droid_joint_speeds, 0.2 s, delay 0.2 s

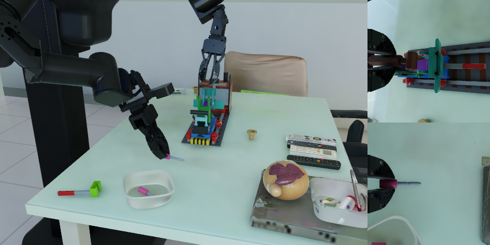R joints -1 -55 45 -120 -84 23 -56, 315 -207 68, 46 1 -89, -1 -100 -2, 15. L joints -89 53 -105 -115 -134 -48 41, 374 137 215, -11 -35 -93, 99 1 -13, 20. Camera 648 -1114 556, -26 89 -37, 96 28 0

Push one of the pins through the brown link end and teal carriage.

[-0.02, -0.08, -0.11, -0.37, -0.30, 0.03, -0.27, 1.00, 0.00, 0.00, 0.00, -0.02, 0.00, 0.00, 0.00, 1.00]
